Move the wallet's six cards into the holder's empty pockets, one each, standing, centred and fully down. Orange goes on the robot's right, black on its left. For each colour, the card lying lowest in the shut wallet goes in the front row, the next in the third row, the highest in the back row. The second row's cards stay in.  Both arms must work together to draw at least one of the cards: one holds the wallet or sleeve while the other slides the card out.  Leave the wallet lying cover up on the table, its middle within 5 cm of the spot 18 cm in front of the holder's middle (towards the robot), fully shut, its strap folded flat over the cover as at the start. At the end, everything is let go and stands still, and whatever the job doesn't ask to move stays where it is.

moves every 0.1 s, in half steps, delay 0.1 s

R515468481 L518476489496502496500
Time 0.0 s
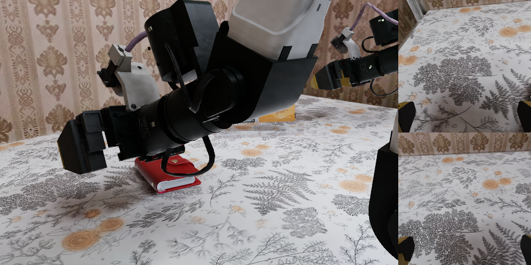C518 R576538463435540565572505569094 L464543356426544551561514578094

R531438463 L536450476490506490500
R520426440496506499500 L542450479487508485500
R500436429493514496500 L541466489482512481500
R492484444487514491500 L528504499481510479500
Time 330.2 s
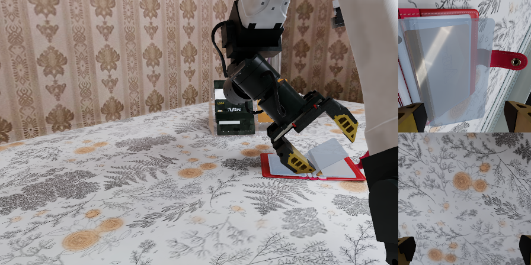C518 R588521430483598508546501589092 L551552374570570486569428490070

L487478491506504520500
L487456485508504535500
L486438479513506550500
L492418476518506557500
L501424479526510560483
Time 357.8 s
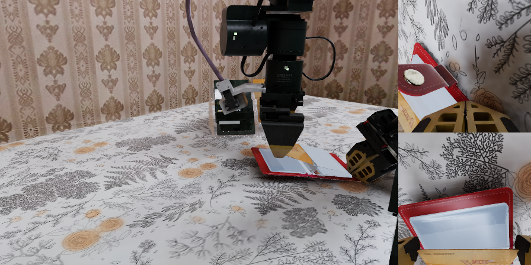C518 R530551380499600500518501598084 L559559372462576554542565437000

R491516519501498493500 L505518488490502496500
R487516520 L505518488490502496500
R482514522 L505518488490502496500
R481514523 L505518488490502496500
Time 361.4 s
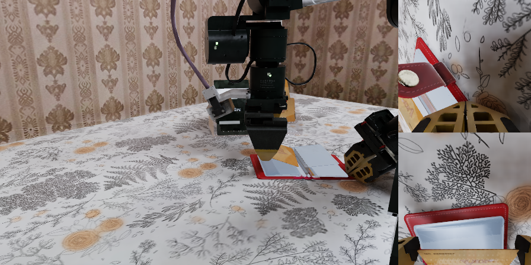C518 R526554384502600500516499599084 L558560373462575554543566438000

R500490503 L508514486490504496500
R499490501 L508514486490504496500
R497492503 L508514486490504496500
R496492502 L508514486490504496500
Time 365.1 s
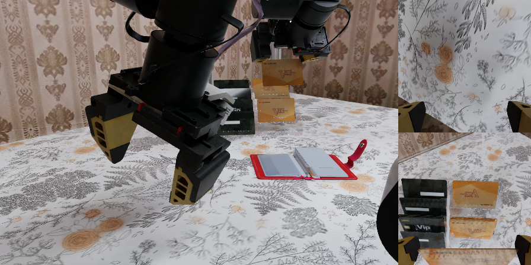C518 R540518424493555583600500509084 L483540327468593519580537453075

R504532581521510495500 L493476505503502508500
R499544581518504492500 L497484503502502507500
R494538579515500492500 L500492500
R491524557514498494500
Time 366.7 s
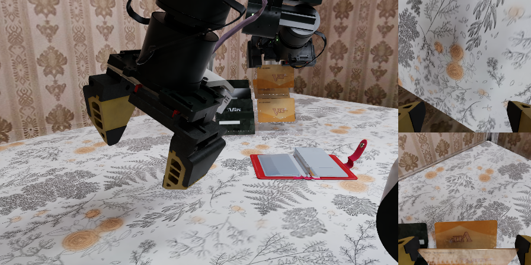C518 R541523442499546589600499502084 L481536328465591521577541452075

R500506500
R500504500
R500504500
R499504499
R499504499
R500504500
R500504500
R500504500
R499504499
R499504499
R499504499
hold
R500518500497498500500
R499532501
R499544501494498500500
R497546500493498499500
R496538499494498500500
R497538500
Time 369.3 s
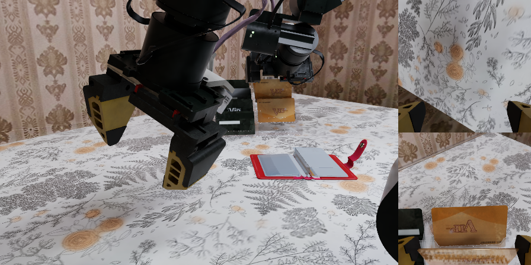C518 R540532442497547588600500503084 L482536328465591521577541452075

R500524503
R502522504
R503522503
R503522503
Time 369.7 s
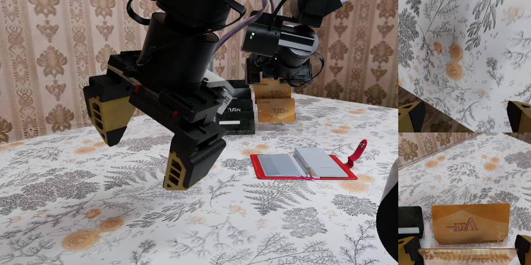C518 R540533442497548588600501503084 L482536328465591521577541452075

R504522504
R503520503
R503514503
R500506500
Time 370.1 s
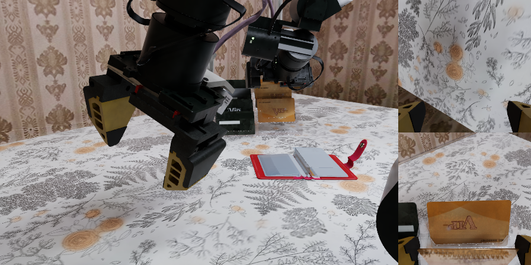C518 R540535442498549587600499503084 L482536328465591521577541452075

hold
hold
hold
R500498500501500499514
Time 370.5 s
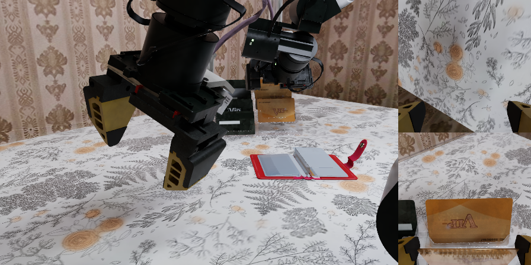C518 R540536442498549587600499503084 L482536328465591521577541452075

R500498500501500499507
hold
hold
hold
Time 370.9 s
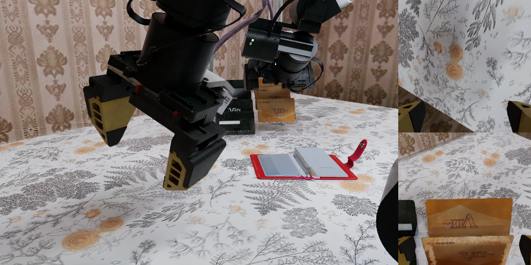C518 R540536442498549587600499504092 L482536328465591521577541452075

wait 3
R500496500
R500496500
R500496500
R500496500
R500496500
R500496500
R500496500
R500496500
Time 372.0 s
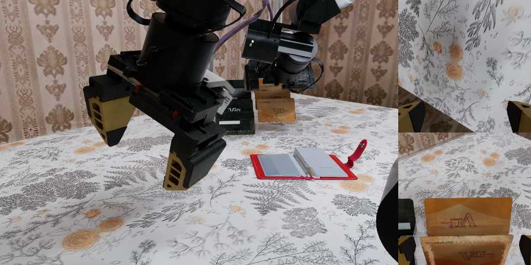C518 R541536442498549587600498503092 L482536328465591521577541452075

R499496501
R499496501
R497496500
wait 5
R500490494499500501500
R502480489496500502500
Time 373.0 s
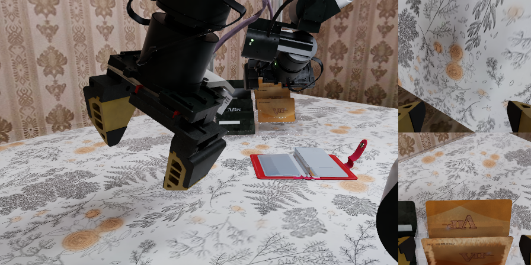C518 R541535442498548587600498503092 L482536328465591521577541452075

R501468484493500502500
R502460480490502502500
R505442472475500504500
R509432464459500503500
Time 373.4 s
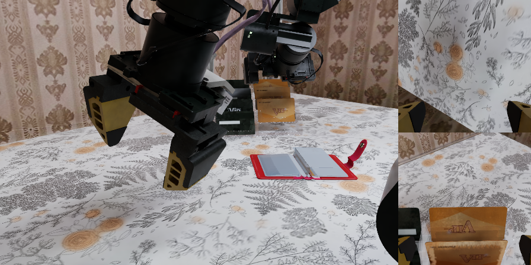C518 R540531442499549587600496503092 L482536328465591521577541452075

R528444464453490497500
R548454468454482493500
R564474472460474490500 L523502516500494494500
R563482479466470490500 L549504532498488490500
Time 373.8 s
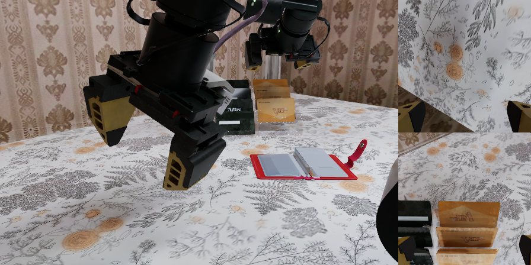C518 R542524438496563577600495509092 L482536328465591521577541452075

R555490485470468491500 L571506544497482486500
R542494484472466495500 L581508537494472480500
R535494483472464498500 L579508527492466479500
R532490483475464501500 L575506526489462479500
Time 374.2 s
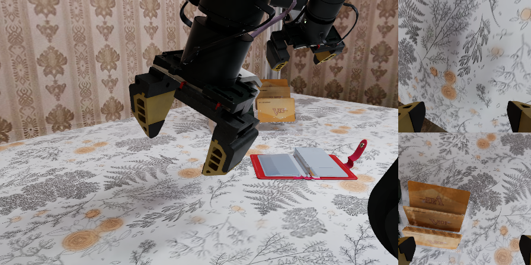C518 R553523436495573568596486522092 L493537338469593521579538452075

R530486482473464502500 L572504528489462479505
R530488482475464504500 L572502531491462481505
R530488482475464504500 L572502528489460482500
R532490480475464504500 L572502528488460481500
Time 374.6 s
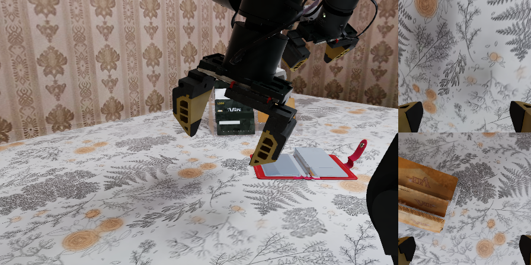C518 R560523436490580559591483537092 L505538346474595517586530459080

R532490480475464504500 L572502531487462482500
R530492479475464504500 L570502530487462482500
R532492478476462502500 L573502530487464482500
R532492478475462501500 L576504530487464482500
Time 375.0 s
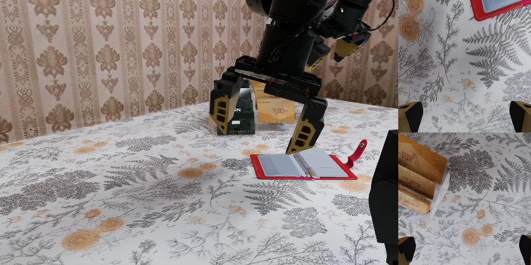C518 R567523435487586549584484551092 L517539354480597511592523469080

R536494476475462501500 L579504530488466481500
R540494474473462500500 L580504531486466479506
R544496470473462500500 L583504531485466478506
R544496470473460500500 L585506532485468478500
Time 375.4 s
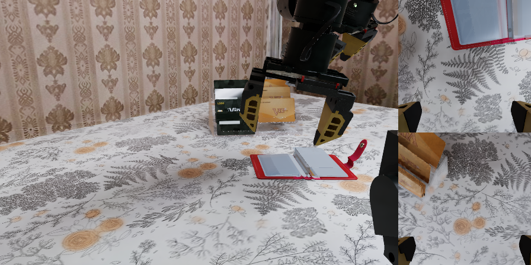C518 R572522435484591539576486564092 L529540361484598508596517480084

R543498469474462498500 L583508528484470477500
R538498467476464499500 L576508521484472479500
R533498468477468501500 L564506516482474481500
R529498469479472502500 L554506509482478484500
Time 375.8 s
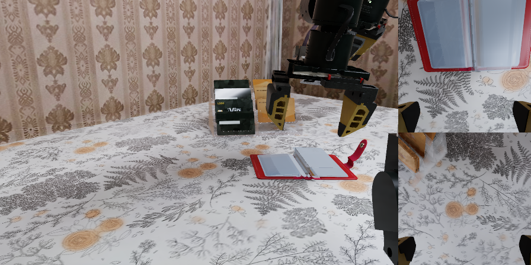C518 R579522434484595528565488575092 L540540369492599506599509490086

R524496471480476504500 L545506504484480485500
R515496473483482506500 L531506493484486488500
R516494471485482508500 L521504486484490491500
R517492472485482508500 L512504484484492494500
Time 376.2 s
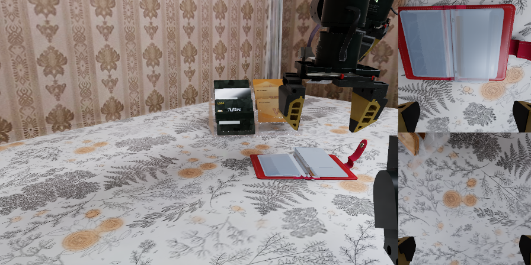C518 R582522434486597522558490581092 L546541372496600505600504497086

R520492475485482508500 L509504484486494495500
R522494474483482506500 L508504486486496495500
R522494474483482506500 L508504486486498495500
R520494472483482506500 L508504486487498496500
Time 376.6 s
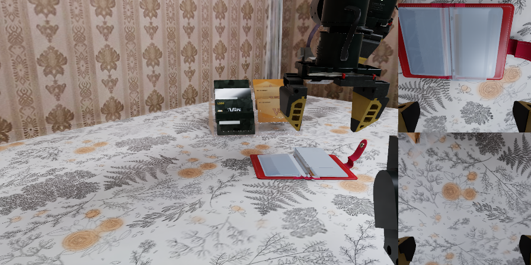C518 R585522434487598517553492585092 L546541372497600503600503499086

R517492472483484509500 L504502487490498499500
R510492474488486510500 L501500490493498499500
R505492474489490512500 L501500496
R499492475491494513500
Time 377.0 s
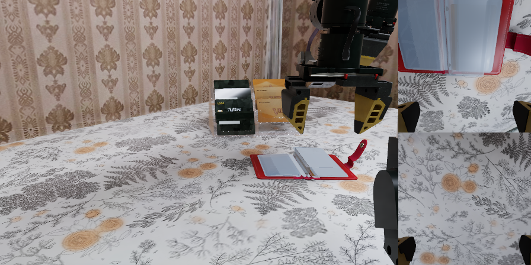C518 R588522433488598513548494587092 L547541371498600499600502500086

R498492476491496513500
R499492477491496513500
R499492477491496513500
R498494482492498512500
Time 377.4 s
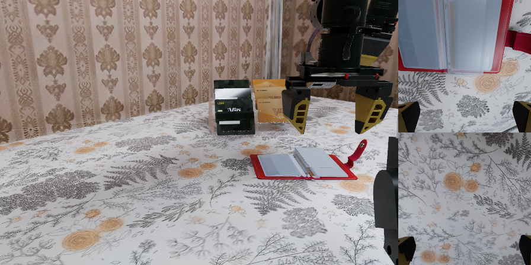C518 R588522433488598512547495588092 L547541370499600498600501500086

R495498487493498507500
R495502493496500504500
R497504497
hold
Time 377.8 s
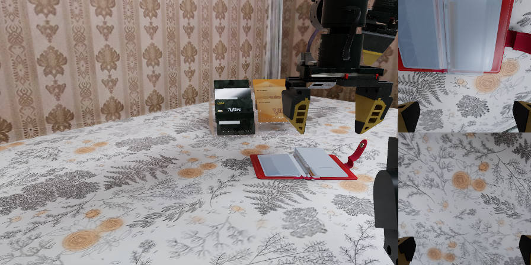C518 R589521430483598508546500589092 L547541370499600498600501500086

hold
R497498503
R497498503
R497498503
R497498503
R497498503
R497498503
R497498503
hold
hold
R497498503
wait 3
L499528510501504501500
L498552520
L498570526501506501500
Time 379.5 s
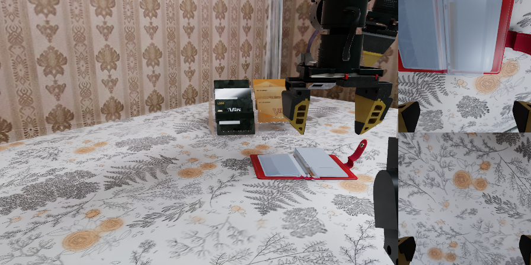C518 R589521430483598508546501589092 L547542371499600498600501500086

L496562519500506500500
L495556512500506500500
L496548507501506501500
L496548504501506501500
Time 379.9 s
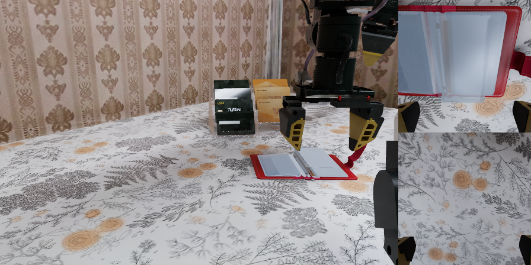C518 R589521430483598508546501589092 L548550374499600498600501498086

L494548500
L494536497
L494532495
L494530492
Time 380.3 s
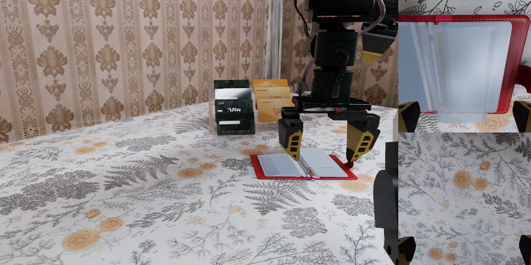C518 R588521430483598508546501589092 L548555376499600499600501497086

L493534490
L492534488
L492528488
L492522488
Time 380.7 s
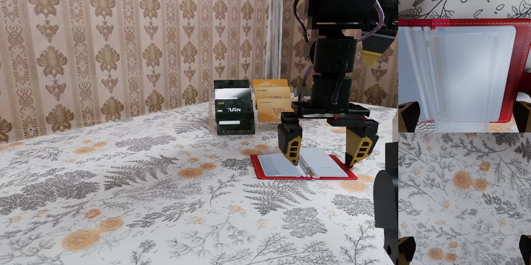C518 R588521430483598508546501589092 L548557377499600499600501497086

L495518487497504500495
L498518487497504500495
L499516486496504502495
L501516484496502502495
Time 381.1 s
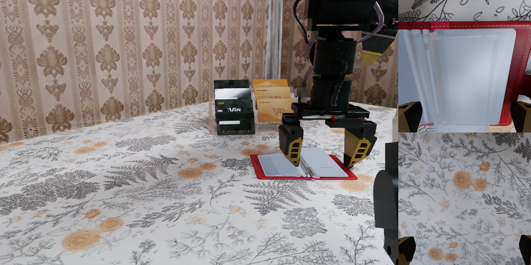C518 R588521430483598508546501589092 L548558377499600500600501497081

L498516485496502502495
L498516485496502502495
L498516485496502502495
L498516485496502502495
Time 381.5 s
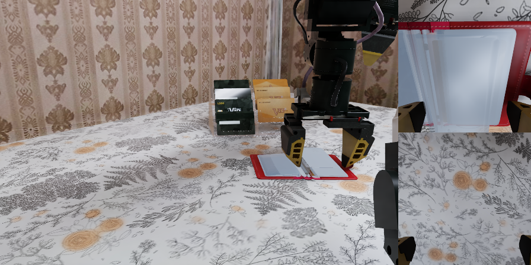C518 R588521430483598508546501589092 L548558377499600500600501497074

L498516485496502502495
L498514487496502502495
L498508493499502501495
L498506496500502500495
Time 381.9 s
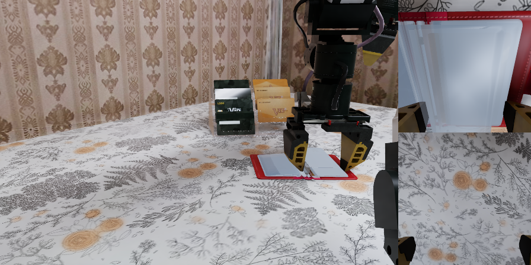C518 R588521430483598508546501589092 L548559376499600499600501497067

L498504496500502500495
L497504494497500500495
L495504493499500501495
L494504495499500501495
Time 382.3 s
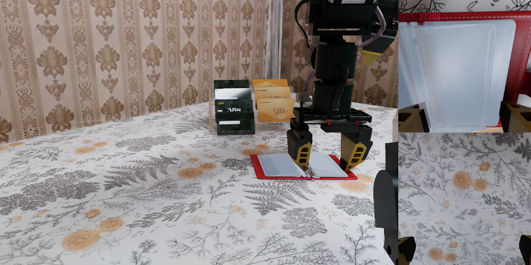C518 R588521430483598508546501589092 L549559376500600499600500496061

L493504496497500503495
L491504495499500504495
L490504496499500504495
L490504496
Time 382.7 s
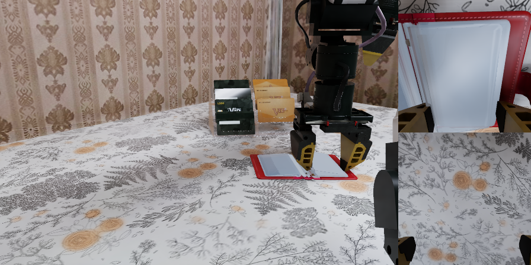C518 R588521430483598508546501589092 L550559376501600499600499496054

L490504496
L490504496
L490502496
L490504496
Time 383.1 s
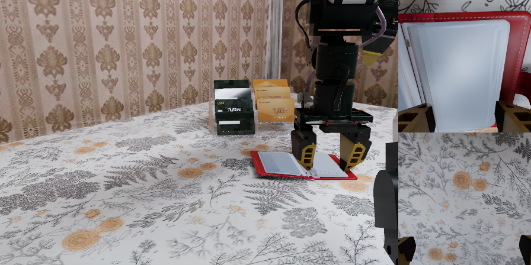C518 R588521430483598508546501589092 L550559376501600499600499496052

L491504495499500504495
L490502496499500504495
L490504496
L490504496
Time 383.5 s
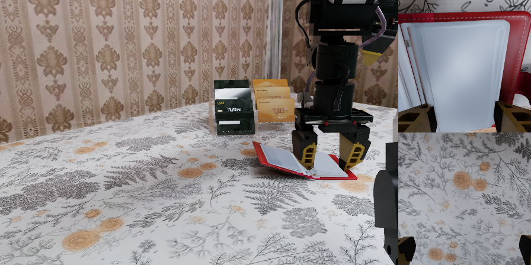C518 R588521430483598508546501589092 L550559376501600499600499496050

L491504495
L490504496
L490504496
L490504496
L491504495
L491504495
L490504496
L488504495
L490502496
L491504495
L491500495
L490496496
L488492495
L488490495
L497490489499508504500
L502490483499514504500
L508490477499520504500
L512490470497526506500
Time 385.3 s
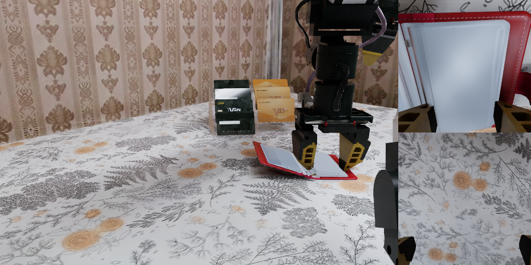C518 R588521430483598508546501589092 L550559376501600499600499495050

L517490464496528504500
L520490458493530505500
L515492460492522503500
L515492460492520500500
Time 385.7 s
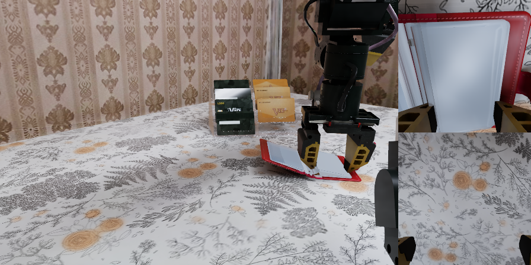C518 R588521430483598508546501589092 L551559375498600502599502483049

L515492460492520500500
L517492458490522499500
L514492461490518499500
L510492466490512499500
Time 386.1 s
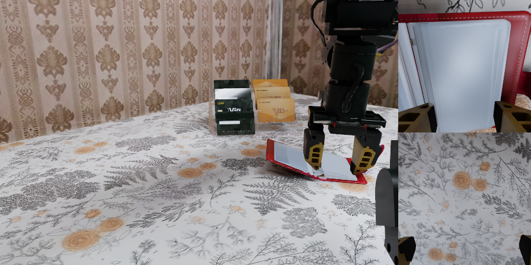C518 R588521430483598508546501589092 L553559373498600503597503476049

L509496467490508499500
L507498469490506499500
L507502469490506499500
L507506469490506499500
L507506469490506499500
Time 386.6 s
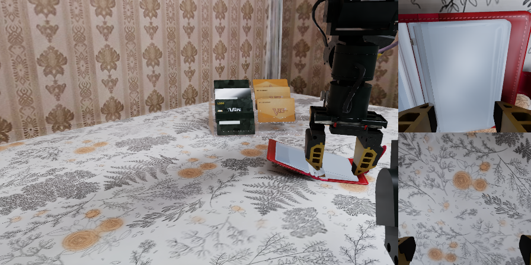C518 R588521430483598508546501589092 L553559373498600503597503474049

L507506469489506500500
L507506469489506500500
L507506469489506500500
L507506469489506500500
L507506469489506500500
L507506469489506500500
L507506469489506500500
L506506473489506500500
L505504480489506500500
L505506483489506500500
L502504489489506500500
L503504494489506500500
L501504499489506500500
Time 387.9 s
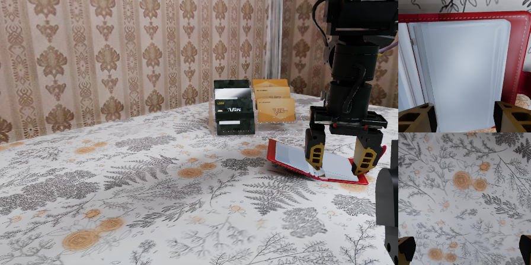C518 R588521430483598508546501589092 L553559373498600504597503474049

L501504496490504499500
L501504496491504497500
L501504496493504499500
L501504496493504499500
